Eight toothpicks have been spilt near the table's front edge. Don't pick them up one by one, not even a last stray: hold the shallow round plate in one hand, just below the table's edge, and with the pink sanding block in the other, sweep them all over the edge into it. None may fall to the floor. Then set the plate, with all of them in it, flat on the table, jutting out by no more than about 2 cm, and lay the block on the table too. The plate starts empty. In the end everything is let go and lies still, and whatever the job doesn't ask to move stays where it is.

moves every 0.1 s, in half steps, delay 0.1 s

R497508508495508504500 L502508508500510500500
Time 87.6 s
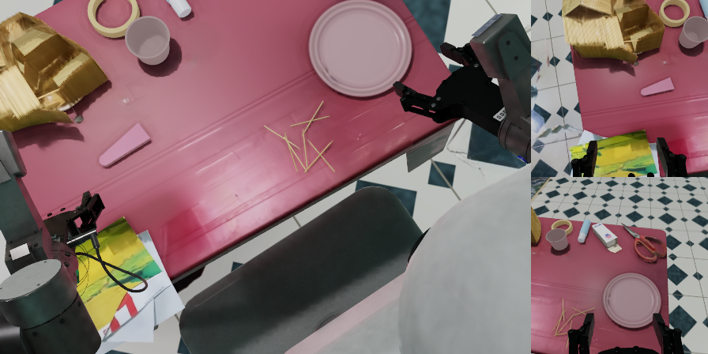C579 R546706323446558561576502565070e631634229 L436711279479585549592500540071e461655169

R492516516487518509500 L504518517500522500500
R489516517487518509500 L499520513500522500500
R488512519489518510494 L499520513500520500495e431464504
R490516520488520511494 L501522517501524503495e431462508
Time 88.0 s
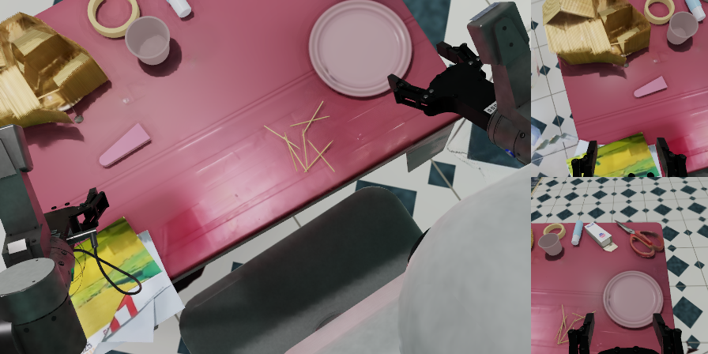C579 R545709326451561563584513553067e625639227 L438715283488584553597499524068e451650170

R490516520488518511495 L500522514501526503500
R490518520489518510495 L502522515500524500500
R492518521487520509495 L499522516499524502500
R490516520486520510500e480526513 L499520516499524502500
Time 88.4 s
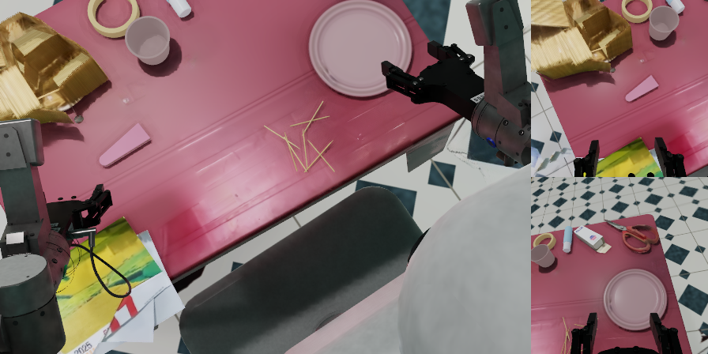C579 R543713330455563563589523539061e619644227 L439719287497584554600499506067e442645173

R489514521488520511495e486526519 L499522516500524500494
R488518519489518510500 L498522518500524500494
R487518518487518509500 L499522516500522500500
R488516519486520510500e479524518 L500522519500524500500
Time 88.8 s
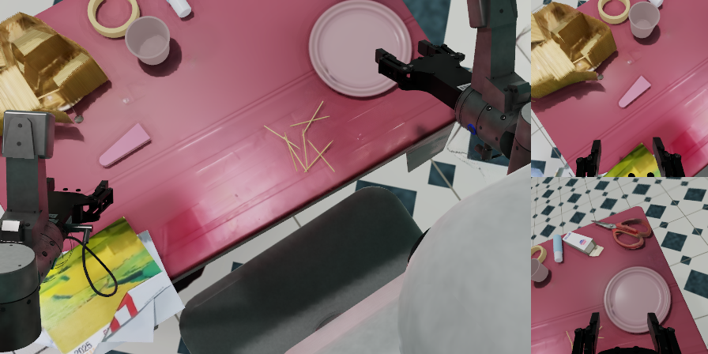C579 R542717333459566563591531527057e614648229 L439723290506584555600499491061e437643177

R489514521488520511500e487524525 L501524517500526500500
R488516519489516510500 L497520517501522503500
R487516520489518510492 L498520518501522503494
R489518521487520509492e481524523 L503522518500524500494
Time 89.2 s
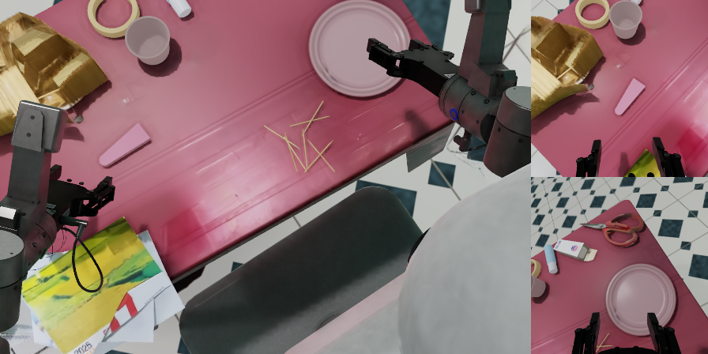C579 R540720336463569563591539511054e610653232 L440727294515583553596500473059e433642182

R490516520486520510495e492522531 L503522518501524498500
R489514521489516510495 L502522520501524498500
R489516521489518510500 L502522520500524500500
R490518520489520510500 L502520520500522500500
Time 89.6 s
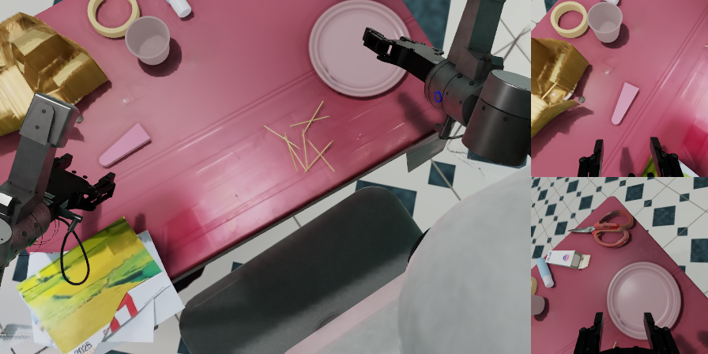C579 R538724341467572561588546492046e605657237 L441732298526583549589499454056e431642190

R488516519486520510500e495518535 L502520520500522500494
R490518520486520510500e503518544 L503522521502524501494
R488514523490516508500 L503520521502524501500
R487516520489518510493 L503522518500524500500
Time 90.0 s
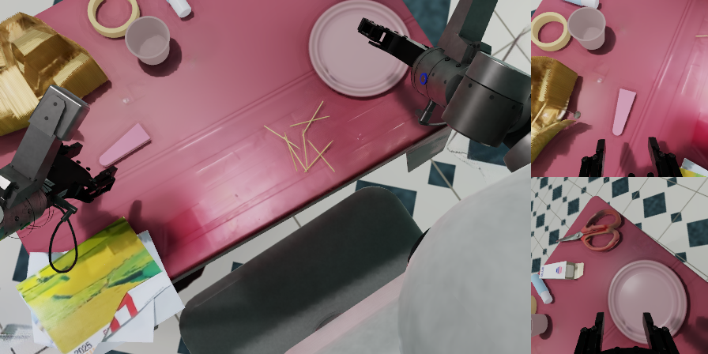C579 R536728344470576558583551476045e602661242 L442736301534583545580500439051e431644199

R487516520488520511493e489516533 L502522520501524498500
R490516520486518510495e501514540 L502520520501522498500
R489516521487516509495 L502520520500522500495
R490516524487520509495 L502520520500524500495
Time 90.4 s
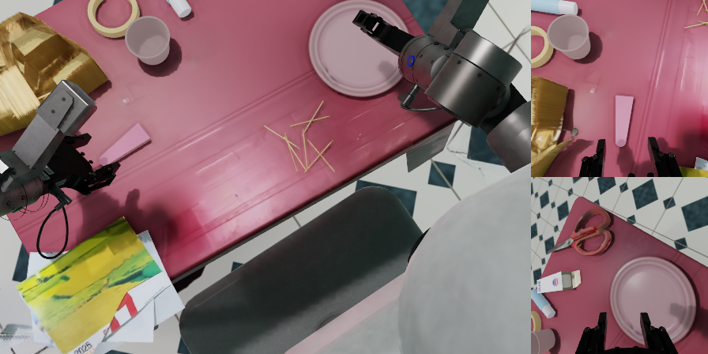C579 R535731347473579554574553460037e599663248 L442740305542582539568500426048e432645208

R490516520489520510500e489512533 L503518518500520500500
R488514519489518510495e502510539 L500510512500510500500
R492516516490514505500 L501504503
R491512518491514506500
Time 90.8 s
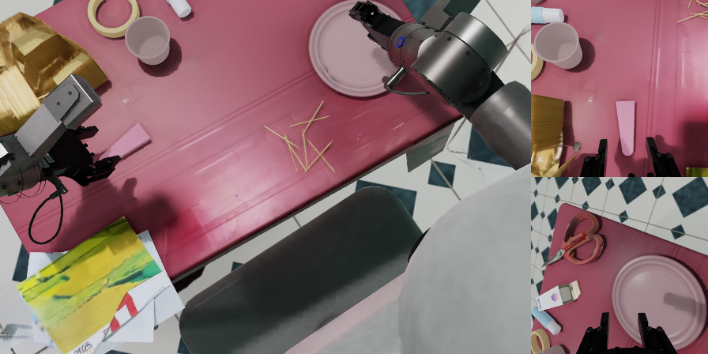C579 R533734350474582552566554448032e596665252 L442742307545582536563500422046e433645214

R491510514493512507500e499506528
R494510513493512507500e509504531
R497510512492508505500
R494508510492508505500
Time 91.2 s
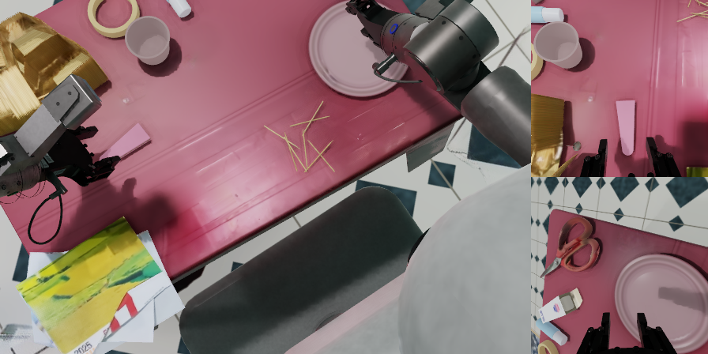C579 R532737353474584549558553439032e595666257 L442742307545582536563500422046e433645214

R495508511495510504500
R495508508495510504500e505502522
R496506507495508504500e513500527
R497504508496504502500
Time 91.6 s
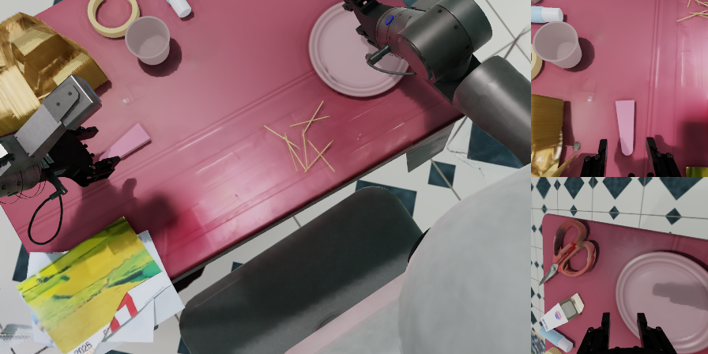C579 R531738354475584547553553434032e594667260 L443742306545582536563500422046e433645214

R496506507496504502493
R497506508496506502493
R496506507495508504495
R496506507495508504500e503500521
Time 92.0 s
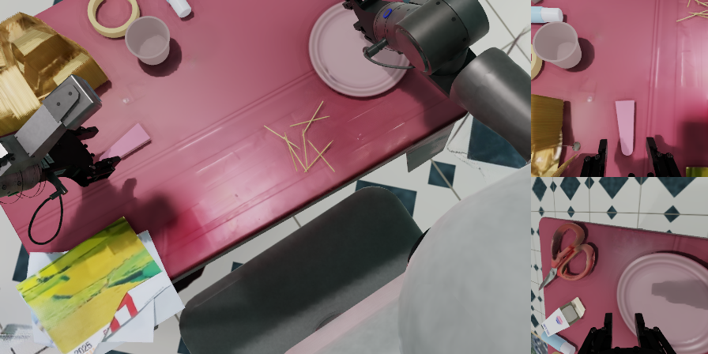C579 R530739355475585546550552430026e594667263 L443742306545582536563500422046e433645214

R496508507495508504500e508500524
R499506509496506502500
R496506507495506504500
R496506507495506504500
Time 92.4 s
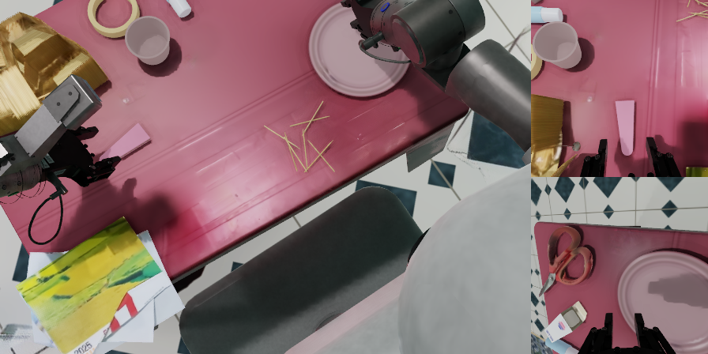C579 R530740357475586544544551426025e594667265 L443742306545582536563500422046e433645214

R498504503
hold
hold
hold
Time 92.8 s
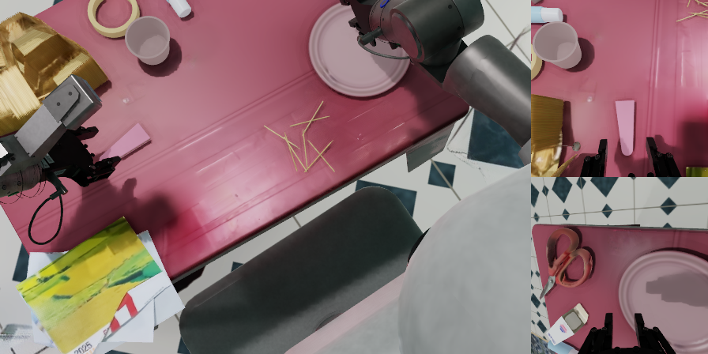C579 R529741357475586544543550425025e592667267 L443742307545582536563500422046e434646215

R494504510 L504508505
R490508520 L509516508
R486508526 L511518509
R484510525 L508516510
R482508524 L508516510
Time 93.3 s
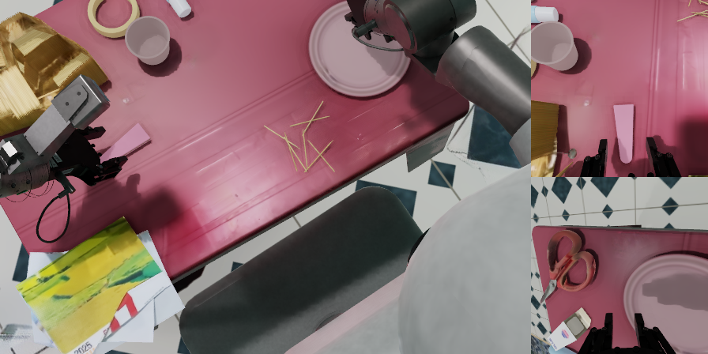C579 R528743361475586544543550425025e590668270 L445746307545582536562499422046e435647217

R482508524e494498536 L508516510
R482508524e494498539 L508516510
R489508529 L505516510
R487508528 L505514510
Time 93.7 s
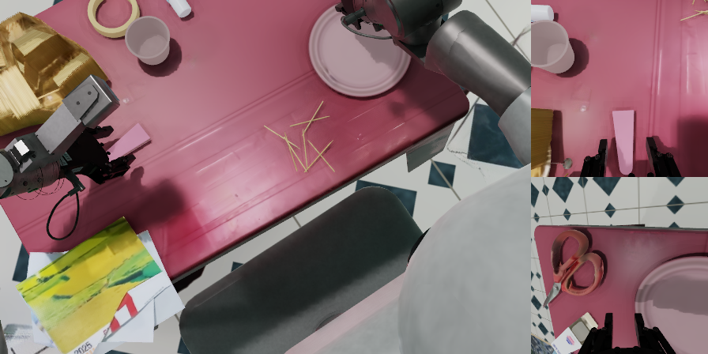C579 R525745366475587543542550425025e588667276 L447749309545582535562499422046e437648220

R486512522 L502512508
R486518519 L501512506
R487520518 L500512504
R488516516 L500510504
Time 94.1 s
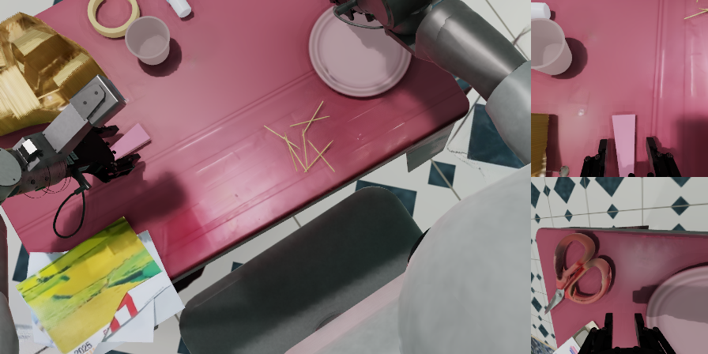C579 R523748370475586544543550425025e585667280 L448752310545582535562499422046e439649222

R491520506 L497506505
R497526498 L497502505
R499524494e503498514 L496500502
R504512486e514500504 L498498503
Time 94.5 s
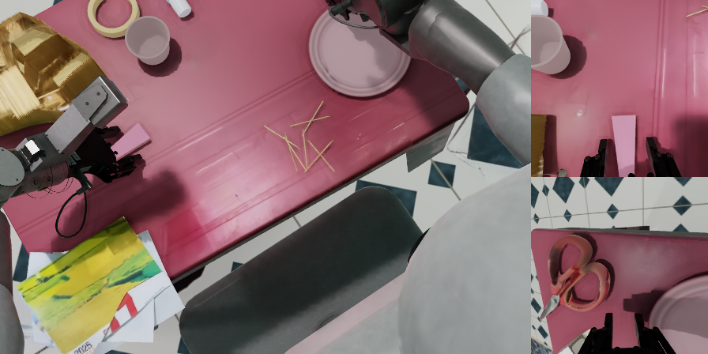C579 R521753371475586543542550424025e583667282 L448753310545582535562499422046e440650223

R513502482 L496498502
R517502473
R517502473
R517504473 L497500501
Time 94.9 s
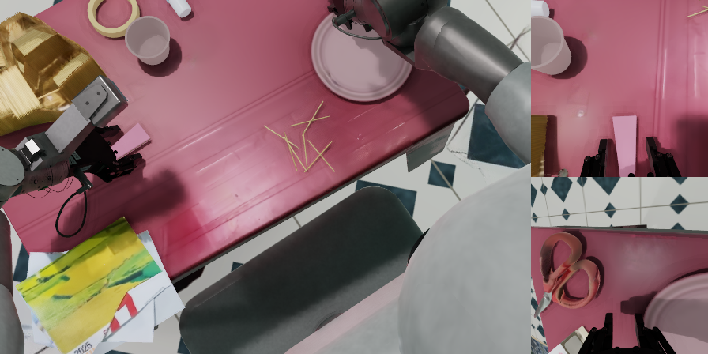C579 R524753366475586544542551425025e587667279 L448753310545582536563500422046e440649223

R517504473
R518502471
R521502471
R518502478
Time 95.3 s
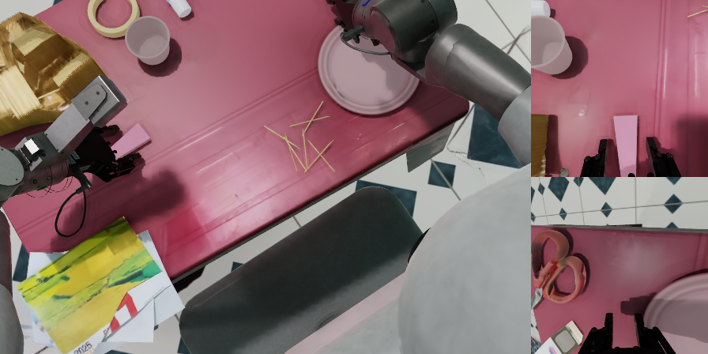C579 R526753362474586544542551425025e590667275 L448753310545582536563500422046e440649223

R516502479
R517502477
R520502472
R520502472
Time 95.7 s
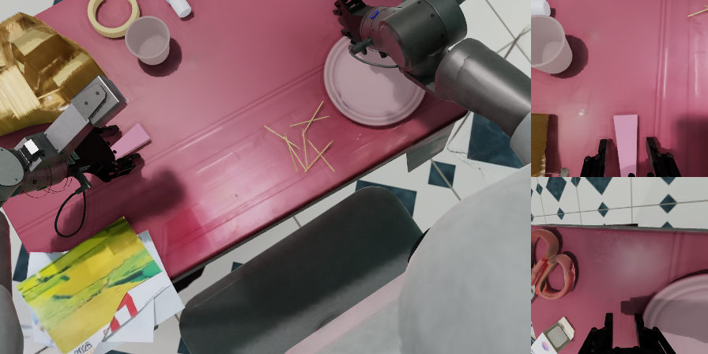C579 R529753357474586544542551425025e593667271 L447753310545582536563500422046e440649223

R516502479
R516502479
R518502476 L502502501
R520502472
